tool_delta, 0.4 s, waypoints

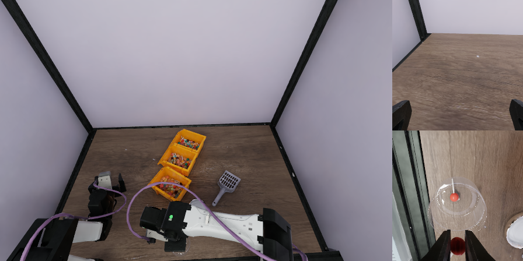R -62 753 150, -6 100 1, -1 -1 100, 12. L -384 775 395, -26 23 94, 97 5 26, 87. Camera 873, 1 75 66, 100 -1 0

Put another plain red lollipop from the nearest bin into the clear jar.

R495500510500499500497 L500500500500500500501
